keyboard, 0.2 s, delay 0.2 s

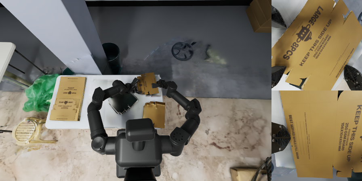R 241 1265 544, -17 88 44, -11 -46 88, 0. L 33 1280 458, 53 82 21, 63 -22 -74, 84. Camera 1314, 0 94 33, 100 0 0

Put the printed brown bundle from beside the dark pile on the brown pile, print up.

R> d4 r8 w1 L> a2 r8 w1 x2
